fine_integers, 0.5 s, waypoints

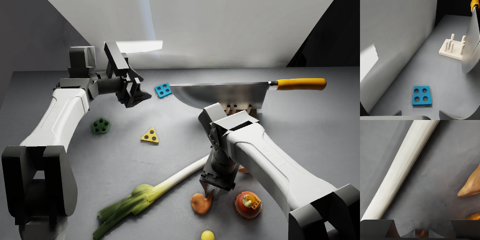R 337 -38 13, -7 3 -100, -37 -93 0, 23. L 623 162 48, 44 -82 -37, -88 -47 -3, 62. Camera 142 32 736, 49 2 -87, 5 -100 0
33671,-3849,1347,-30712,5846,1106,2308,62288,16152,4849,18879,-11594,13057,6159

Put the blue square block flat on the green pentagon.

33656,-5060,7173,-30754,5862,883,2264,63476,13324,2909,19009,-11370,12742,6272
